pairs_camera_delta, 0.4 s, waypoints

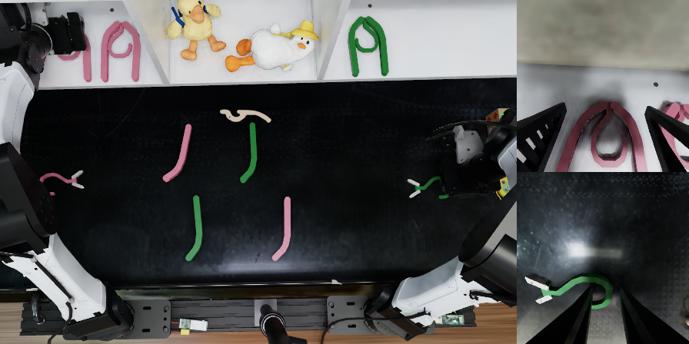R 400 28 903, -3 26 97, 100 -5 4, 31. L -392 -290 844, -2 -57 82, 100 -4 0, 91. Camera 891, 1 -24 -97

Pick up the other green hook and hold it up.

R: position x=+0 y=+0 z=+0 grip=-1 | L: position x=+2 y=-3 z=+25 rotation rx=-1.6 ry=-0.6 rz=+1.2 grip=+1
